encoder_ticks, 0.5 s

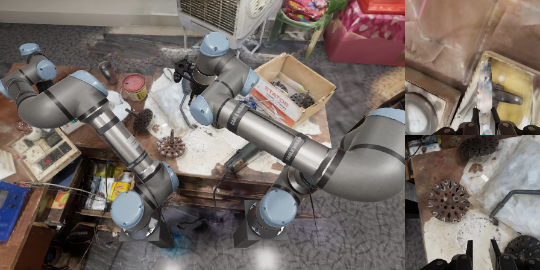R joints -40 -79 -108 -69 96 -21, 383 35 301, 8 25 -97, 95 -32 -1, 23. L joints -43 -139 -61 -77 105 -21, 567 772 45, -27 10 -96, 88 -38 -29, 16. Camera -187 -4 1056, 49 0 -87, -1 -100 -1
1598,1146,824,1258,3136,1812,23,1553,469,1357,1174,3248,1808,16

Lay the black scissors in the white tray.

1598,1146,824,1258,3136,1812,23,1611,433,1387,1117,3068,1804,0
